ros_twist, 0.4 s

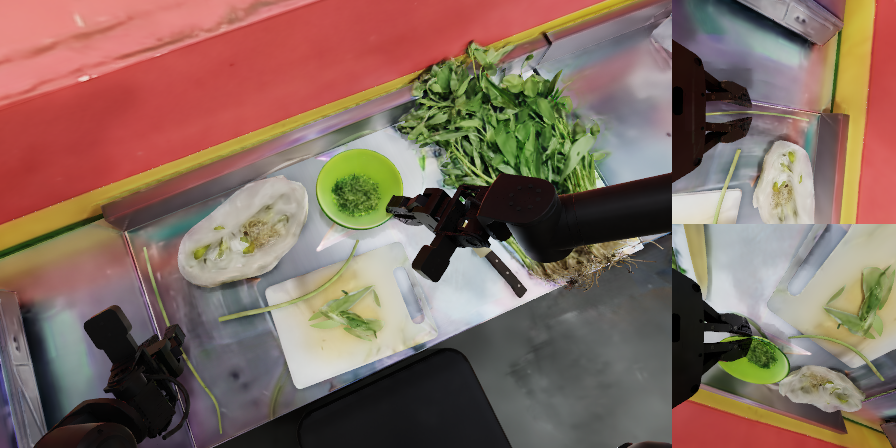R 484 -134 52, 47 33 -82, 67 47 57, 5. L 429 372 70, 45 6 -89, 13 -99 0, 21. Camera 266 94 970, 25 -12 -96, -40 -92 1

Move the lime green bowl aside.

right_twist: {linear: {x: -0.007, y: -0.021, z: 0.015}, angular: {x: 0.02, y: -0.01, z: -0.01}}
right_gripper: {position: 0.000}
left_twist: {linear: {x: 0.000, y: 0.000, z: 0.000}, angular: {x: 0.00, y: 0.00, z: 0.00}}
left_gripper: {position: 0.022}
